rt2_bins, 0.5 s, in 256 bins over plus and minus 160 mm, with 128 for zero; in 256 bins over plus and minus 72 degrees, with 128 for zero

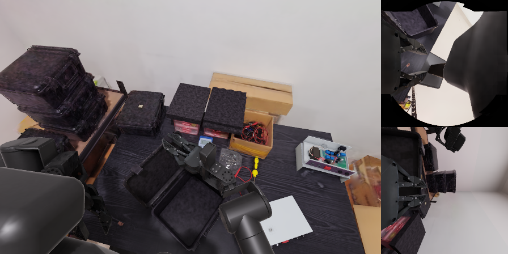R 408 -92 318, 46 88 -6, 89 -46 1, 24. L 84 57 224, -52 -32 -79, -45 89 -7, 59. Camera 89 -242 861, 58 13 -81, 21 -98 0

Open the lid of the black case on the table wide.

0 147 165 102 123 130 128 214 128 128 128 128 128 128 117
